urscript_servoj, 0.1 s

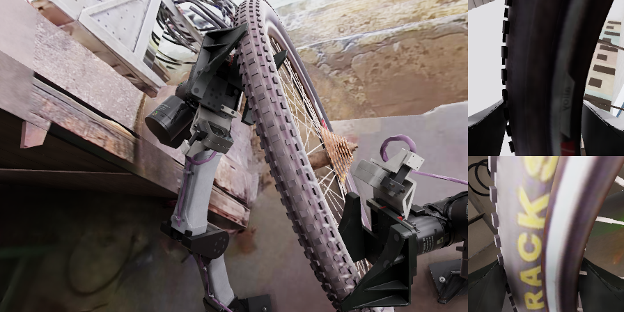R joints 63 35 50 20 -33 58, -17 -83 499, -18 86 48, 72 45 -53, 66. L joints -37 126 149 45 65 28, 283 -87 630, -42 -82 40, -11 -39 -92, 70. Camera -70 -179 968, 48 37 -80, -12 -87 -47
servoj([1.1040, 0.6026, 0.8716, 0.3431, -0.5778, 1.0126]) # right
rq_move(63) # right
servoj([-0.6485, 2.1941, 2.6000, 0.7884, 1.1328, 0.4917]) # left
rq_move(50) # left

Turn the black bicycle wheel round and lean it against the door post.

rq_move(183) # right
servoj([-0.6608, 2.2000, 2.6146, 0.7740, 1.1237, 0.5104]) # left
rq_move(171) # left
